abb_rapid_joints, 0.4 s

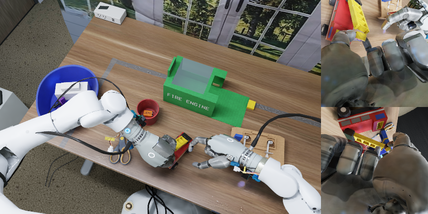R joints -38 -54 -40 -103 2 26 28, 401 4 150, -36 58 -73, -84 -54 -2, 38, tips -59 -138 234, -55 -185 235, -23 -142 136, -2 -144 133, 17 -151 126. L joints 24 67 40 -124 122 -51 53, 396 91 140, 64 -34 -69, -39 -92 8, 16, tips -75 151 216, -76 177 219, -45 148 126, -24 150 123, -4 157 116. Camera 111 14 1034, 43 16 -89, 35 -94 0
T_ROB_R: MoveAbsJ [-37.9,-54.4,-40.0,-103.2,2.3,26.3,28.0], vmax, fine, tool0;
T_ROB_R: g_MoveTo 37.6;
T_ROB_R: Set_thumb [-59.0,-137.9,234.3];
T_ROB_R: Set_index [-55.2,-184.7,235.4];
T_ROB_R: Set_middle [-23.0,-142.2,136.1];
T_ROB_R: Set_ring [-2.2,-144.1,132.9];
T_ROB_R: Set_little [17.2,-150.5,125.6];
T_ROB_L: MoveAbsJ [23.8,66.6,40.5,-124.2,121.8,-50.7,53.1], vmax, fine, tool0;
T_ROB_L: g_MoveTo 15.8;
T_ROB_L: Set_thumb [-74.6,150.8,216.4];
T_ROB_L: Set_index [-75.9,177.0,218.8];
T_ROB_L: Set_middle [-44.9,147.8,125.6];
T_ROB_L: Set_ring [-24.0,150.4,123.2];
T_ROB_L: Set_little [-4.4,157.0,116.0];

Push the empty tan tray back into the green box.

T_ROB_R: g_MoveTo 40.4;
T_ROB_R: Set_index [-55.1,-184.6,235.4];
T_ROB_L: MoveAbsJ [27.5,69.5,39.5,-125.4,121.7,-44.8,52.5], vmax, fine, tool0;
T_ROB_L: g_MoveTo 0.0;
T_ROB_L: Set_thumb [-74.8,150.4,216.6];
T_ROB_L: Set_little [-4.5,157.1,115.9];
